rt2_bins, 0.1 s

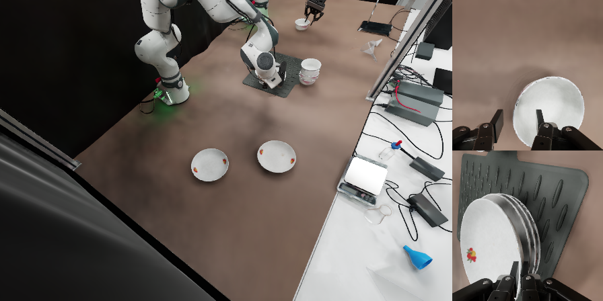R 447 -216 81, -22 61 -76, 24 -72 -65, 7. L 402 540 64, -25 -1 -97, -97 -2 25, 44. Camera 850 -1139 860, -36 42 -83, 83 55 -8

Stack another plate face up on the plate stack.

0 128 128 128 128 128 128 254 128 128 128 128 128 128 127
